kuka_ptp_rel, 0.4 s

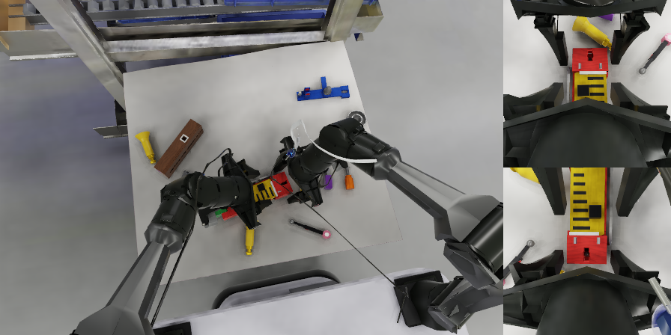R joints 27 113 -82 26 60 95, 310 -31 24, -9 37 -92, 98 20 -2, 69. L joints -26 100 -63 -44 45 -98, 302 34 56, 10 -59 -80, -98 -18 1, 58. Camera 161 84 750, 27 -6 -96, -19 -98 1

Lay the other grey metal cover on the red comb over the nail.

R: PTP_REL {A1 -0.82, A2 -2.58, A3 -1.33, A4 -1.02, A5 2.36, A6 -1.32}
R: GRIP(68.9)
L: PTP_REL {A1 5.05, A2 -5.74, A3 2.17, A4 3.08, A5 1.15, A6 -4.92}
L: GRIP(58.9)
